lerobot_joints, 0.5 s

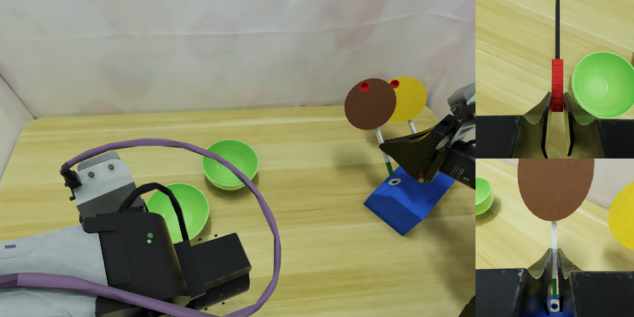R joints -19 72 16 38 -55 -14, 314 -279 127, 79 58 -18, 59 -81 0, 5. L joints -72 82 48 -66 -60 -102, 185 166 119, 79 36 -49, 42 -91 1, 14. Camera -4 45 544, 58 -9 -81, -9 -99 5
{"right_j1.pos": -19.4, "right_j2.pos": 71.6, "right_j3.pos": 16.1, "right_j4.pos": 38.1, "right_j5.pos": -54.6, "right_j6.pos": -14.1, "right_grip.pos": 6, "left_j1.pos": -71.6, "left_j2.pos": 81.9, "left_j3.pos": 48.2, "left_j4.pos": -66.4, "left_j5.pos": -60.0, "left_j6.pos": -102.4, "left_grip.pos": 16}

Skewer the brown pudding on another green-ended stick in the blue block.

{"right_j1.pos": -19.3, "right_j2.pos": 71.4, "right_j3.pos": 16.4, "right_j4.pos": 36.5, "right_j5.pos": -54.2, "right_j6.pos": -14.1, "right_grip.pos": 0, "left_j1.pos": -71.6, "left_j2.pos": 81.9, "left_j3.pos": 48.2, "left_j4.pos": -66.4, "left_j5.pos": -59.9, "left_j6.pos": -102.2, "left_grip.pos": 0}
